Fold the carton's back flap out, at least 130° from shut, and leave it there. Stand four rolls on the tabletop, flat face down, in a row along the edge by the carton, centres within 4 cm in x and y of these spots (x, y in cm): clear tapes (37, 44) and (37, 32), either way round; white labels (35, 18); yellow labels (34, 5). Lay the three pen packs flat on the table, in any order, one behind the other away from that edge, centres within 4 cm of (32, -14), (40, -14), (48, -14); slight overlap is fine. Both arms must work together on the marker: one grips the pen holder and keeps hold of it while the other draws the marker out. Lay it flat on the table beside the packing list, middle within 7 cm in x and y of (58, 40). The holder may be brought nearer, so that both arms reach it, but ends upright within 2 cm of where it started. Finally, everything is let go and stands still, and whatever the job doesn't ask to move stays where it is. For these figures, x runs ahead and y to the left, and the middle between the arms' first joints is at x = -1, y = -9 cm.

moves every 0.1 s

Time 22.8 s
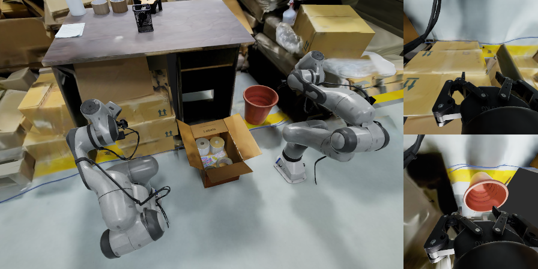C549 R631707530488589544404501473087e657661382 L383703435486588545404498473088e437692303

R492500493500499500495 L505491501502500500500
R485499485501499500495 L510483502503500501500
R469498470502498501484 L520466504506500502500
R460498460503497502488 L527456505507500502500
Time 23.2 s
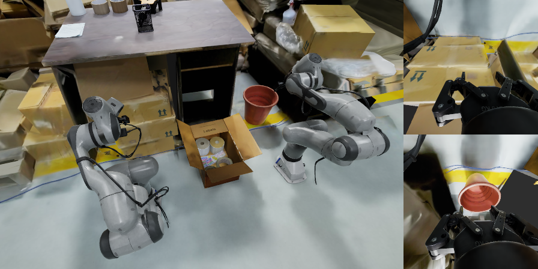C549 R622706521486588545405501470076e660668377 L388693436484584551404498473088e436693303

R452498453503496502476 L533446505509500502500
R452498452503496501485 L534445506509500502500
R450499452503496501473 L534444507510500502500
R450499453503496502481 L533444507510500502500
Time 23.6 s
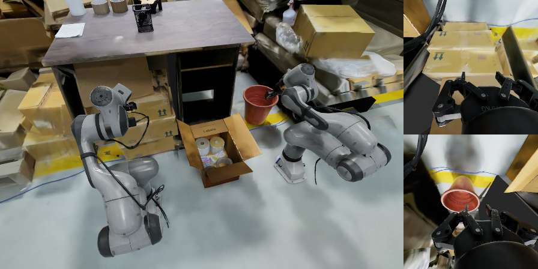C549 R601705501481585548407500463049e670685370 L402669439481575564404499473088e435692303

R449501454503497502477 L533444508509500502500
R447503455502498501486 L534444508509500502500
R446506457502500501479 L534444509509500502500
R445506460503501501486 L533444509510499502500
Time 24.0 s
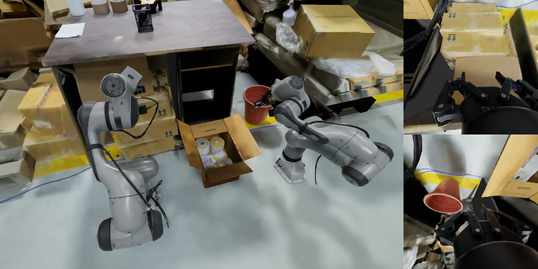C549 R579706483478583551408500461025e677690372 L416644442479564574404500473088e437685306

R443509463503501501485e497481506 L533444510509499502500
R442512463503502501493e488476504 L534444512509499503500
R441514465502503501489 L534444513508500502500
R441515467503505501495 L534444513508500502500
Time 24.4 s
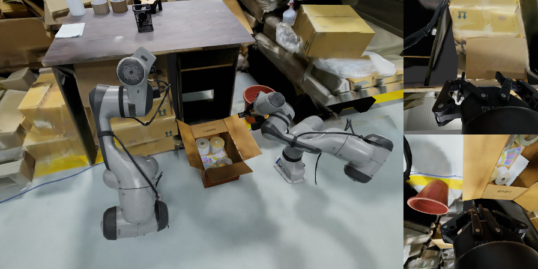C549 R554711467478580556407500464011e672682373 L431620446476552582404500472088e442677312

R440516471503506501491 L533444513508500502500
R439516471503505501500 L534444515508499503500
R441519471502505501493 L527450524508499502500
R442523472502505501500 L521455534507499502500
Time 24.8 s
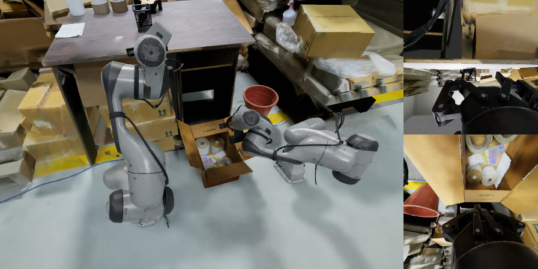C549 R530719454481577561404500471002e653678369 L443598454474540588404500471088e447666322

R450538485502503500500 L505473547504500501500
R458551497 L495488553
R475553506 L486498554
R485547505 L486500553
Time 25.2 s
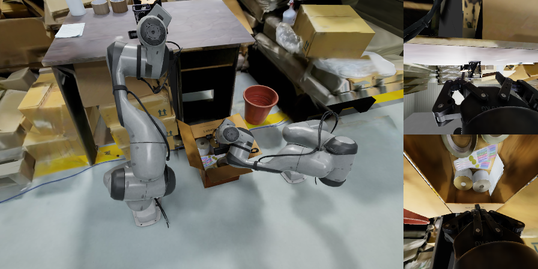C549 R515739453483576562404501473001e636680368 L441594476474538589404500471088e448655335

R494538506 L486501549
R496534510 L486501549
R495518516 L490499535
R493504518 L494499523
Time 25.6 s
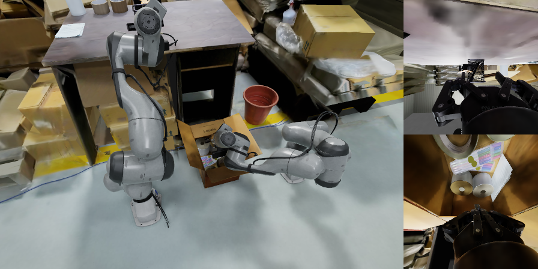C549 R513750459483576563404500473001e631681368 L435594494474538589404500472088e447648345

R495498511 L500499507
R498500502 L500500502
R500501497 L500499501
hold
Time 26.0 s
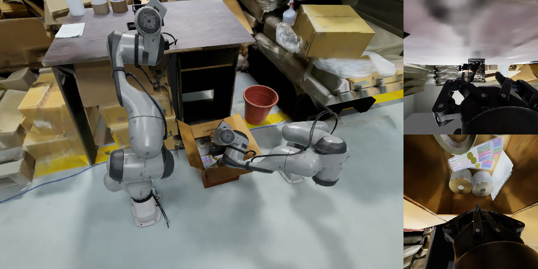C549 R512749460482577562404500473001e629680369 L435594495474538589404500472088e447647346

hold
hold
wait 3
R498492507 L498501507
R496484513 L496503514
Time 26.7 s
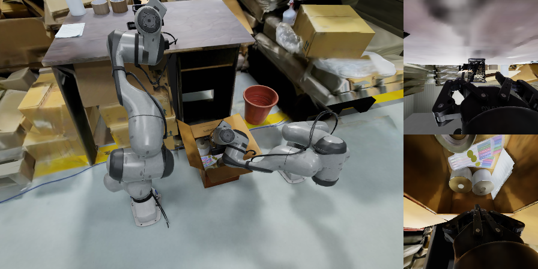C549 R512747462482576562404500473001e628679369 L435594497474538589404500471088e446647348

R495470517 L493505527501501500500
R496463514 L491506535501502500500
R496464513 L491506535
R497471515 L491503530
